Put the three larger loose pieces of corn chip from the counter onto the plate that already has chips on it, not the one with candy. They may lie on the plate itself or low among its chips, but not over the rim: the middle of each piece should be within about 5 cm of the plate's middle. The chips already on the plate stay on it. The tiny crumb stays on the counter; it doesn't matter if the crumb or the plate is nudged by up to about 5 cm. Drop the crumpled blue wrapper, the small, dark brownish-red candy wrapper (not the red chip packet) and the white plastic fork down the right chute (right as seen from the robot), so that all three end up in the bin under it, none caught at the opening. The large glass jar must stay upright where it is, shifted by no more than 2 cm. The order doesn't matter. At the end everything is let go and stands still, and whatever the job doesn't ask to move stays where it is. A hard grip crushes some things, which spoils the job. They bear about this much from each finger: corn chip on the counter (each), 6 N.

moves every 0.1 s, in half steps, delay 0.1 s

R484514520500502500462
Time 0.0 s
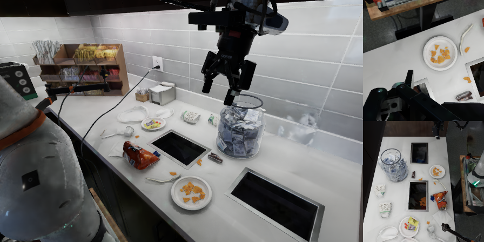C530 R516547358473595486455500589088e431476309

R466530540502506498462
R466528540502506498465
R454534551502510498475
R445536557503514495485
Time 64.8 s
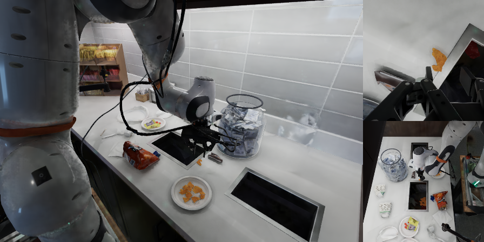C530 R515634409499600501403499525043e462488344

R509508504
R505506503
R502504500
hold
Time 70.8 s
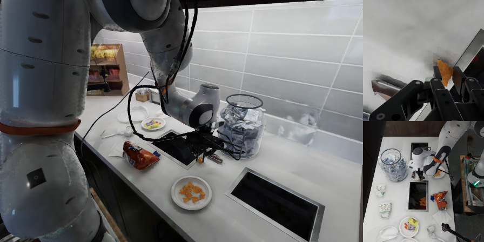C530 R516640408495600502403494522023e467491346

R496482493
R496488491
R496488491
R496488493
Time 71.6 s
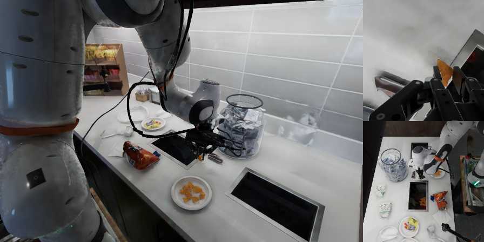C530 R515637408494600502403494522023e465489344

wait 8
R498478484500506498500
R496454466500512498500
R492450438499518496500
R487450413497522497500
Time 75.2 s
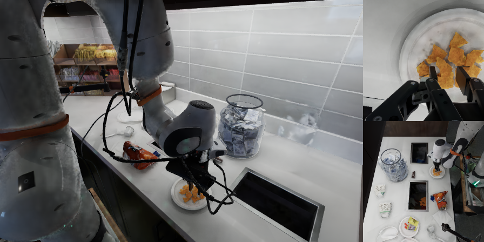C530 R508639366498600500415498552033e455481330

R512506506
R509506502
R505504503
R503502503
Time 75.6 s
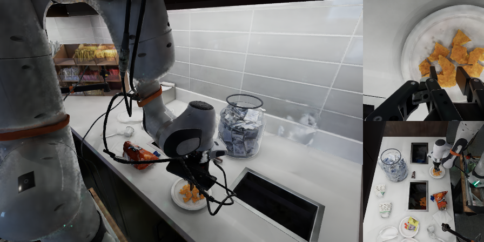C530 R509640366500600501415499553033e456481330

R503500503
R501500504
R501498504
hold
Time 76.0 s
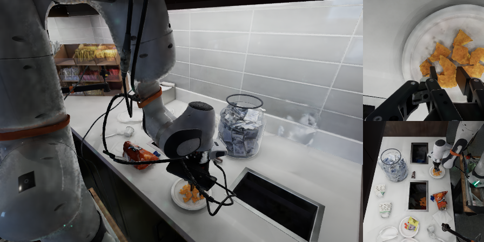C530 R509640366500600501415500553033e456481330

hold
hold
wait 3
R495472505498502500500
R490444512498504500500
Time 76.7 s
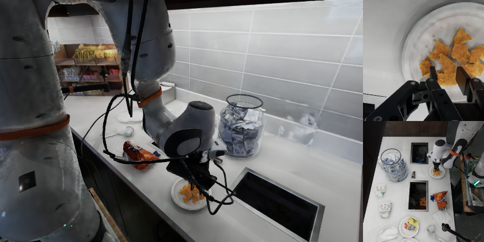C530 R509640366500600501415500553033e456481330

R470420538498510500522
R450404562500512500522
R437414576502512500519
R429432577502512500510
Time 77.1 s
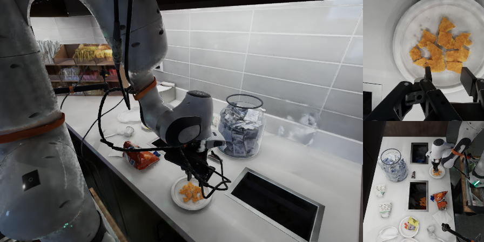C530 R507632373500600500418500557049e450479327

R430454571500512500500
R431472567500512502500
R433482568498512502500
R438488569498512502500
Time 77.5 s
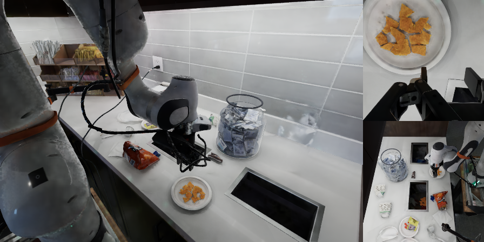C530 R497626385501600500421501561055e442477325

R439490573499512504500
R439494575499512504500
R441498575499512504500
R439504577499512504500
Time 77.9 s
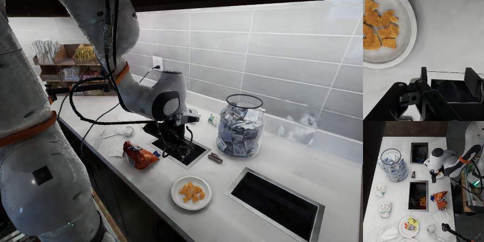C530 R489624396502600501424501565055e441477327

R439506577499512504500
R441508575497512505500
R441512575497510503500
R446514572497510503500
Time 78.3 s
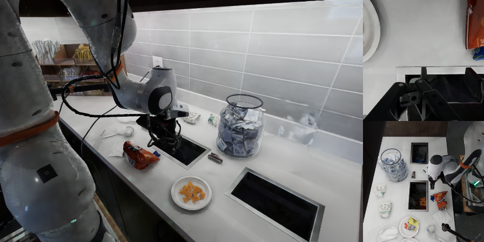C530 R480625408501600502428500569055e442478332

R453516564497510503500
R460516552497508503500
R474512532497506503500
R479516525
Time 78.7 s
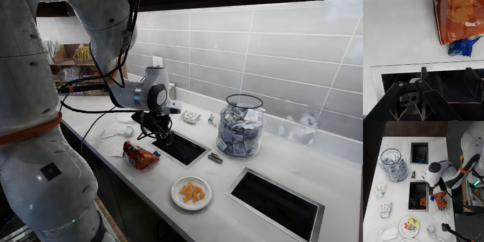C530 R473626417501600502431500573055e444480337

R484518518
R484520518
R484520518497502503500
R484518518
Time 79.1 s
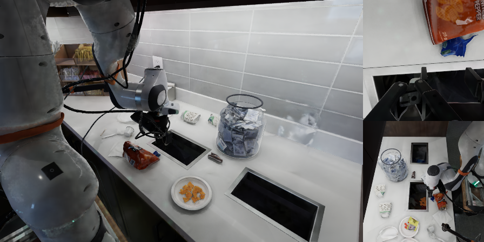C530 R472628420501600501432500573055e446481340

R484516518
R485516516
R485516516500502502500
R489512513
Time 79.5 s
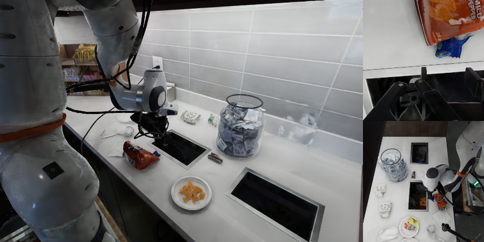C530 R470631421500600500433500574055e447483343

R490508510
R494504508
R495502505
R495500505
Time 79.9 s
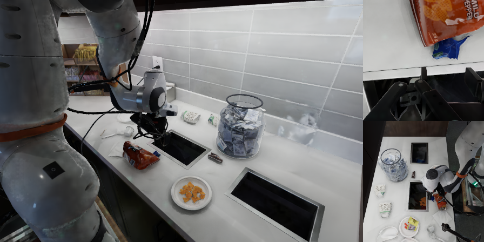C530 R469632422500600500433500575055e448483344

R495502505
R495502505
R495502503
hold
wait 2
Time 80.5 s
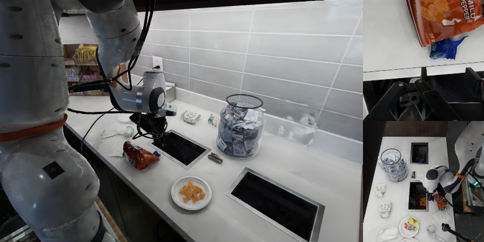C530 R468632423500600500433500574055e448484344

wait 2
R495518495
R488536492
R485548489
R483556487
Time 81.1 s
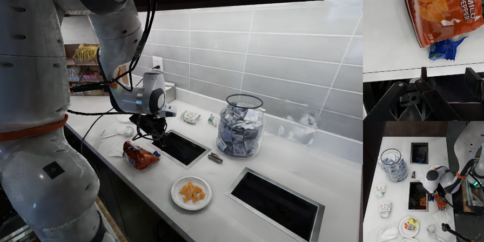C530 R468634423500600501433499575055e449484346

R487552487
R491544488
R495534489
R498524490
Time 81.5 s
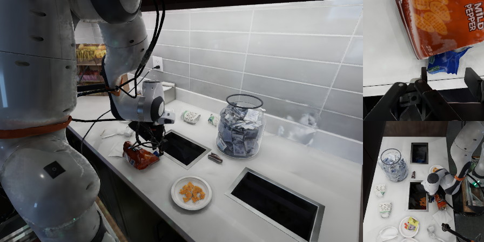C530 R466641422499600500433499575055e452487350

R501514494
R501506494
R499500496500502498500
R498498498500506498500
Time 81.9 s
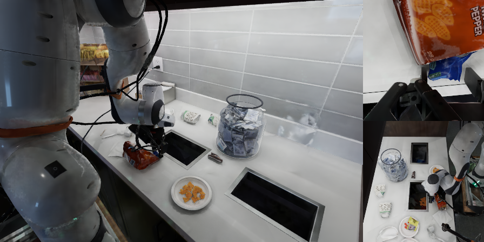C530 R465644422499600500434499575055e454489352

R493498504498512498500
R489498507498518500500
R483498514497526503500
R475498518495532507500
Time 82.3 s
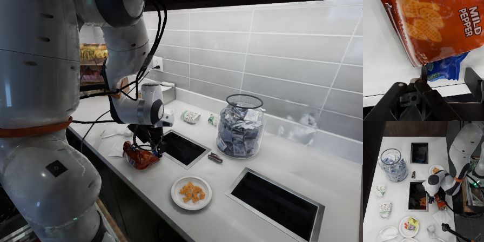C530 R464644423499600501438499579055e453489352

R468498520494536510500
R460498521492536512500
R456498524492538512500
R454498525494538512500
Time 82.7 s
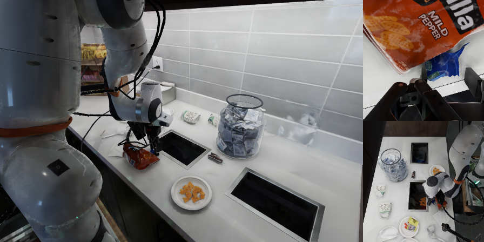C530 R461643427495600501452497588055e452489354

R457500526496544509500
R459500526495548507500
R464500524495552505500
R471500525495554503500
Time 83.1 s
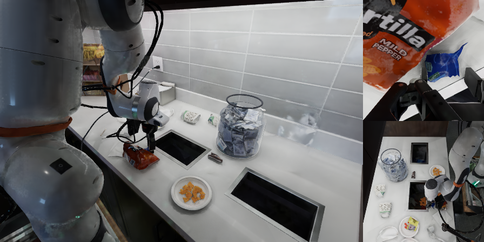C530 R455643431492600502473496596055e451490356

R478500521497552503500
R482502518497552503500
R485502516498546502500
R489502515498540500500
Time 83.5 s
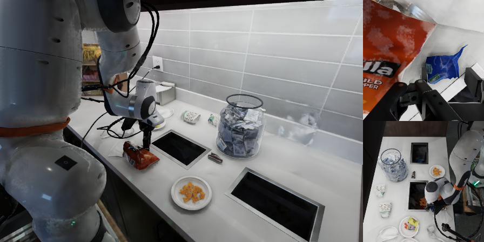C530 R451643435492600503498497600055e449491358

R492494508498528500500
R494486501498516502500
R496466501497496497500
R498446500496480491500
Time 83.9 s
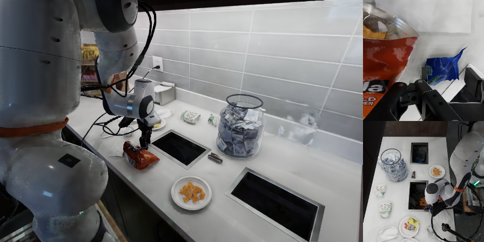C530 R450643437492600504510497599055e447491358

R495432503495466487500
R493422506494458483500
R498436498495430487500
R502456491496406491500
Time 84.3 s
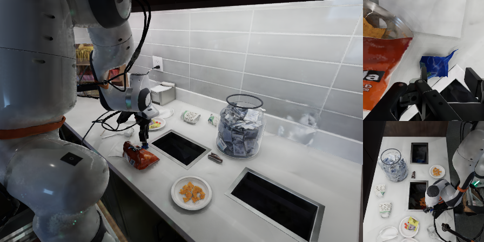C530 R448636440498600502495498600055e445489356

R507476484495386495500
R508486482495378497500
R509490484496374499500
R509490484496372499500
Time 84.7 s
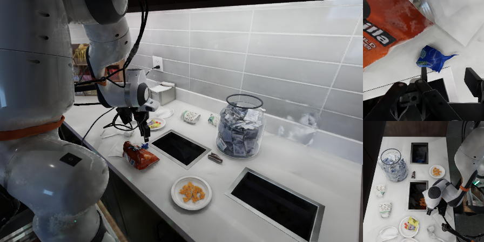C530 R448633440500600502444498583055e444488354

R507492484496372499500
R505494485496370499500
R505496485496408499500
R505496487496444499500
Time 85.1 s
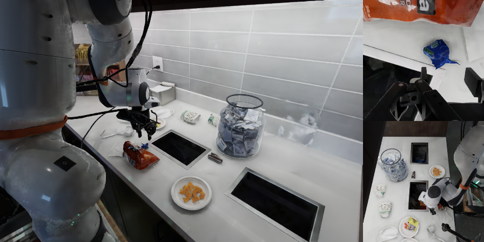C530 R448632440500600502406499535055e446488353

R503498487496472499500
R503498485496484499500
R503498485496488499500
R503500485496492499500
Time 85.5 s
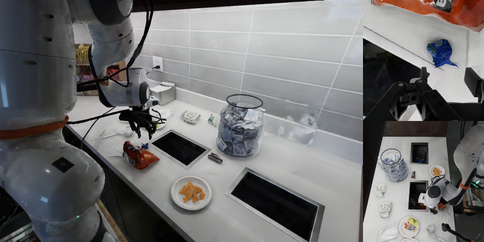C530 R448632440500600502402500521055e447488353

R504498489496494501500
R504498491
R503496495
R500496498
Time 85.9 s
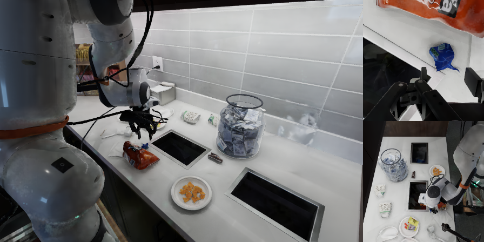C530 R449632438500600500402500517055e447488353

R498496498
R496496499
R498496498
R498496498
R500496498
R500496498
hold
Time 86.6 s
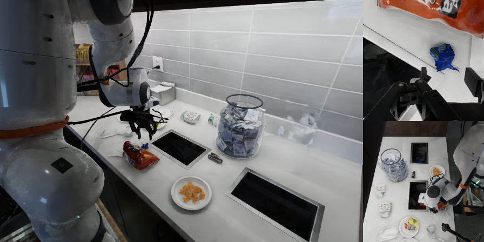C530 R449632438500600500401500517055e447487353

hold
hold
hold
hold
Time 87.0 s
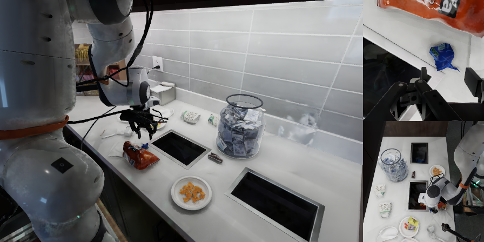C530 R449632438500600500402500518055e447487352

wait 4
R497514495502486500500
R495528487502472500500
R494540483502460500500
R495550485502454500500
R499554494504462499500
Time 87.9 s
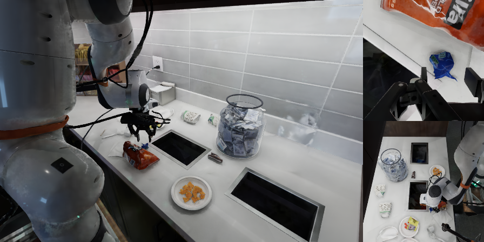C530 R448634435499600499400499505055e447487353

R500556502504470499500
R502550508504482499500
R505544511502490500500
R505534513504494499500
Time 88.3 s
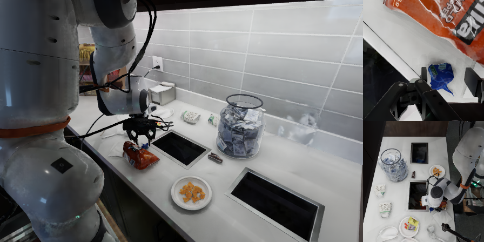C530 R447639433500600499400500491055e448489355

R505528515
R506522517
R504520518
R504518518504498499460
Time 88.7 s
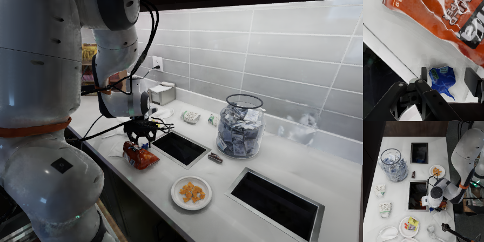C530 R447641433500600499400499490055e449490356

R504518516502498500460
R504518516502498500460
R504518516502498500460
R504516516502498500468
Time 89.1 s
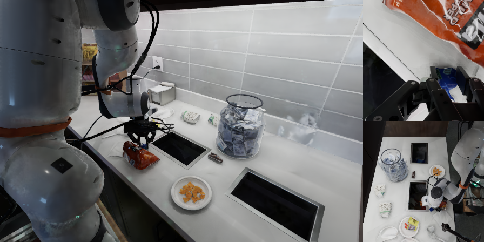C530 R447642433500600499401500490027e450490356

R501512514502500500477
R498514509500500500485
R494516501
R495510503
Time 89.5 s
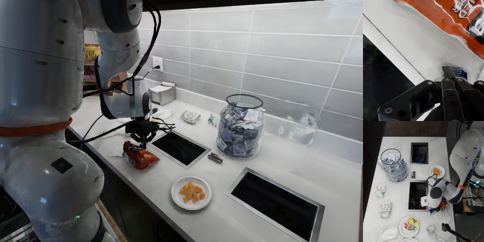C530 R448642434500600500401500488000e450491357

R497504503
R496504501
R498504498
R498504498
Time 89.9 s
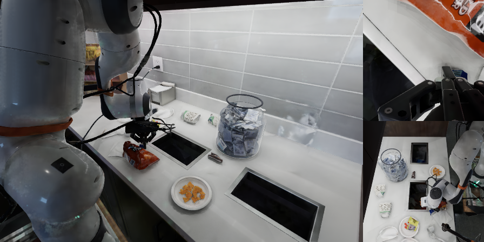C530 R448643435500600500401500488000e450491358

R497504497
R497504497
R497500497
R497496497
R497488497
R497478497
R497466497
R497452497
R499454494
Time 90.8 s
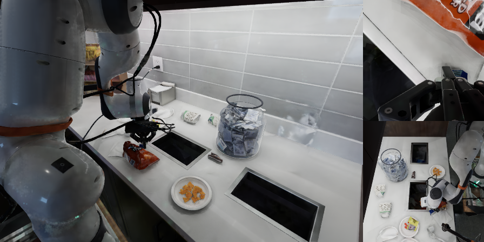C530 R448642435500600501401500489000e450491358

R502456491
R506460488
R506464488
R505466487
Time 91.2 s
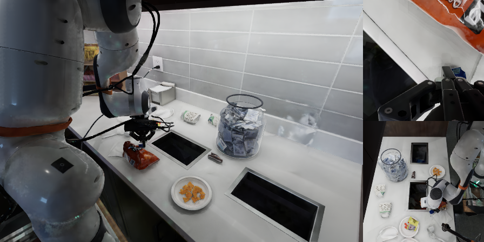C530 R447641436500600501401500489000e450491357

R506470488
R504476491
R502488489
R500496492
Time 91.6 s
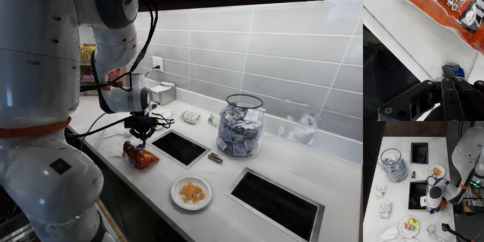C530 R448637436500600500401500489000e449489354

R499504494
R500506498
R498504502
R499504506
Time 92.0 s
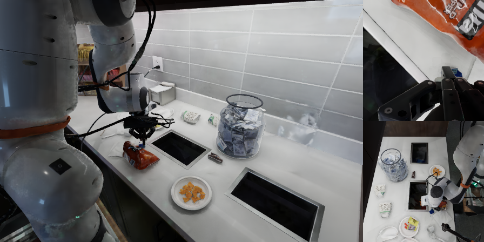C530 R448636434500600499401500489000e448488353

R499502506
R499502506
R499502506
R499502506
R499502506
R499502506
R499504504
R499504504
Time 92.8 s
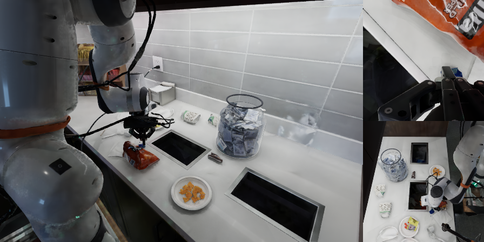C530 R448636434500600500401500489000e448488353

R501504504
R496472511500506502540
R494442520500512502540
R492448526500512500540
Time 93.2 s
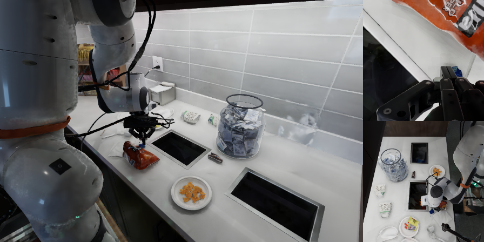C530 R447636435499600501400499490008e448488353

R493460524498510498540
R491480516497508497532
R490494512495508497523
R490502510495508497514
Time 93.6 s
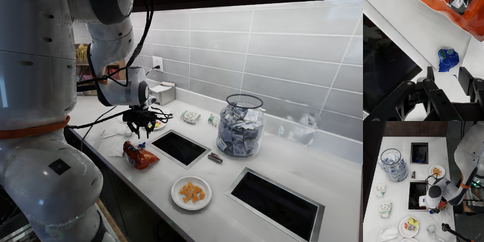C530 R446631440499600502400499494044e447487352

R489506513495508497506
R491508514495508497500
R493510514495508497500
R498508511495506497500
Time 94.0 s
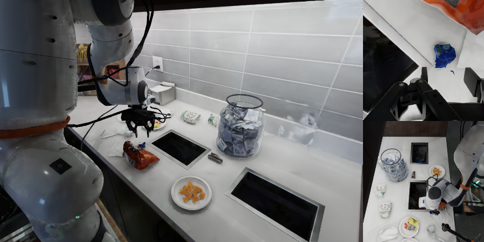C530 R445631442498600503400498496054e447488353

R501506506495506495500
R504504501495504495500
R504502499495504495500
R503502497495504495500
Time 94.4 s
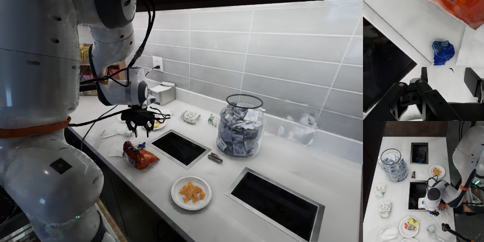C530 R444632443497600503400497497054e448489355

R503500497495504495500
R504500499495502495500
hold
hold
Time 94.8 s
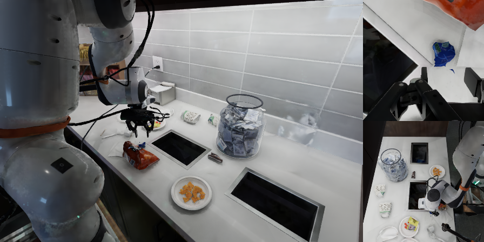C530 R444632443499600501400499499054e448489355

hold
hold
hold
hold
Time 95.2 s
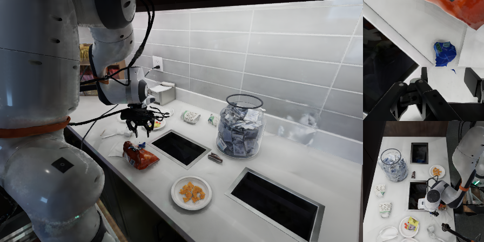C530 R445632443500600500400500499054e447489355

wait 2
R499504476492500500460
R497508451481500498460
R497516439473500498461
R496520435471502498471
